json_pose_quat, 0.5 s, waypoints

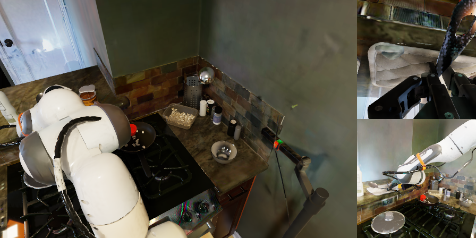R 774 105 204, 67 15 -73, -22 98 0, 16. Camera -199 5 893, 66 -36 -66, -49 -87 -1
{"arm": {"position": [0.774, 0.105, 0.204], "rotation": [0.364, -0.103, 0.925, 0.039], "gripper": 0.016}}

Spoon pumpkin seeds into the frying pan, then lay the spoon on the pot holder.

{"arm": {"position": [0.774, 0.103, 0.206], "rotation": [0.375, -0.096, 0.921, 0.039], "gripper": 0.000}}
